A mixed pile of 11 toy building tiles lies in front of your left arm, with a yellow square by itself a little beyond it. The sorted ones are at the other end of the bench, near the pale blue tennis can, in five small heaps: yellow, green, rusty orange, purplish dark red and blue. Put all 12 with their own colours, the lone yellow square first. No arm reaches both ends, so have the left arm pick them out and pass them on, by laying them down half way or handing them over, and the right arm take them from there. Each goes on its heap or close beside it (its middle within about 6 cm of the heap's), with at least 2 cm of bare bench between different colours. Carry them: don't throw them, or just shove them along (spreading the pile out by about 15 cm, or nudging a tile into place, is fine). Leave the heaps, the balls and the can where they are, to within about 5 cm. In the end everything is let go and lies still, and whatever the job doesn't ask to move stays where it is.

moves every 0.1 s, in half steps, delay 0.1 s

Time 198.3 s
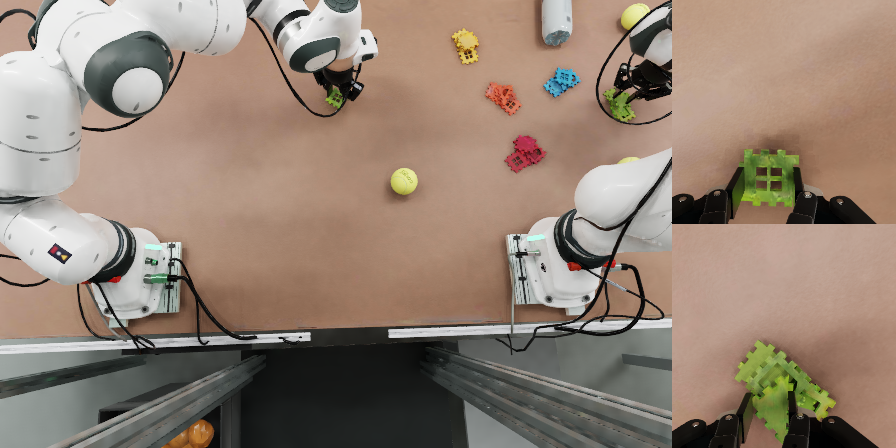C577 R689754395499600498588500452033e647598333 L496756396499600499588501453044e413627340

R513510518504496498490 L518524507
R511504516504496498490 L516522507
R511502516504496500490 L516522505
R511502516504496500490 L516524505
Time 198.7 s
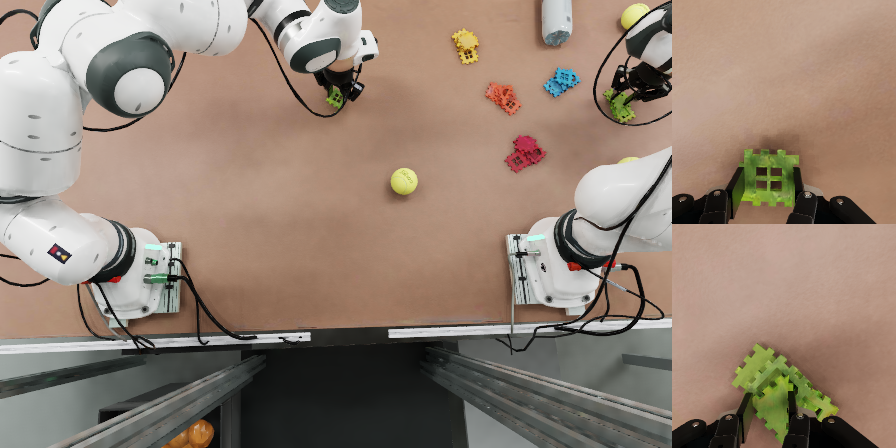C577 R689755395500600498588499453033e648600335 L497756396499600499588501453044e413628340

R511502516504496500490 L514522505
R511502516504494500490 L510516502
R510502512 L506508502
R508504508
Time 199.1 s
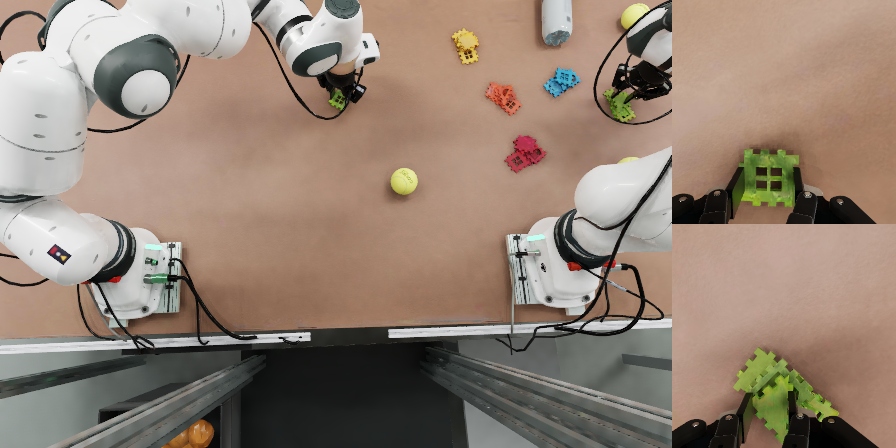C577 R690755397500600499589500454033e648600335 L498760397500600500588500453044e414630341

R506504504 L500494502
L498494500
L496496498
L496496498
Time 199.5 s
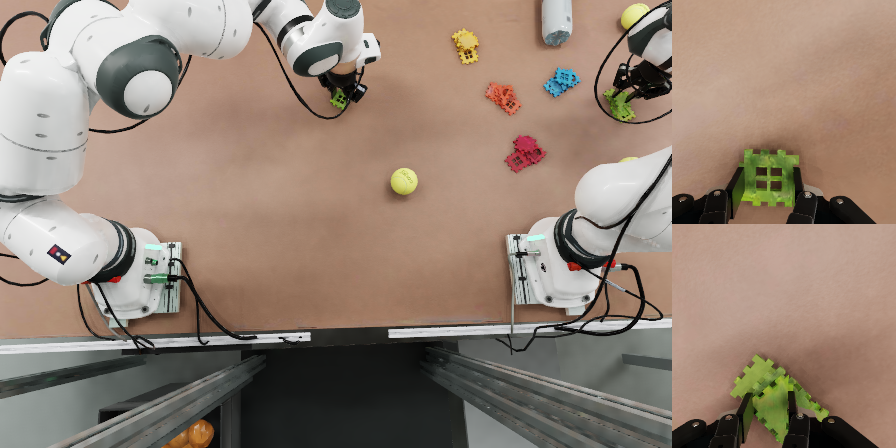C577 R691756398500600500589500455033e649600336 L499759397501600500588500453044e415630341

L494496498
L494496498
L494496498
L496496498
L496496498
L496496496
L496496496
R498496498500502500536 L496496496500500502529
R498496498500502500536 L494496496500500502529
R498496498500502500536 L494498496500500502529
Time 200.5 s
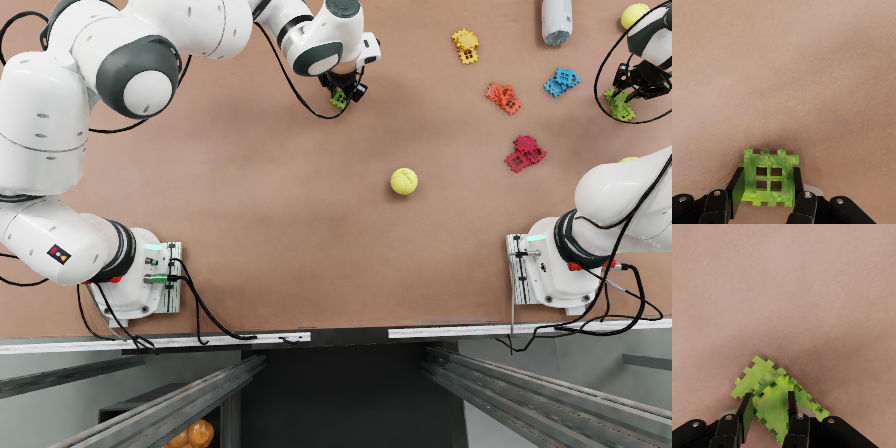C577 R691756398500600500589500455041e649601336 L499759397500600500588500453052e415630341

R498498498500500500528 L496500496500500502520
R498488498500500500515 L496498496500500500507
R498478498 L498496496
R492448498 L498482498
